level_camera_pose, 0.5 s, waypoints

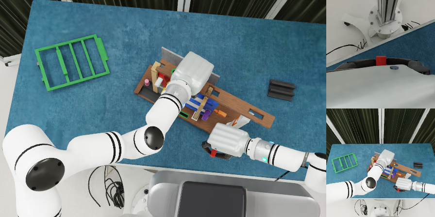R 158 967 61, -22 89 -41, -88 0 48, 14, tips -9 83 130, -8 121 136, -15 90 84, -33 89 79, -52 94 76. L 102 816 240, 19 98 -8, 48 -2 88, 36, tips -7 65 136, -5 123 143, 6 84 87, 23 85 82, 42 91 79. Camera 1118, 0 98 21, 100 0 0
R539742265478589459412500548014t500500500i500500500m500500500r500500500l500500500 L526704310519598492548498588036t500500500i500500500m500500500r500500500l500500500

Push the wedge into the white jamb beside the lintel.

R539742265478589459412500548000 L526706310519598492548498588000i500499500
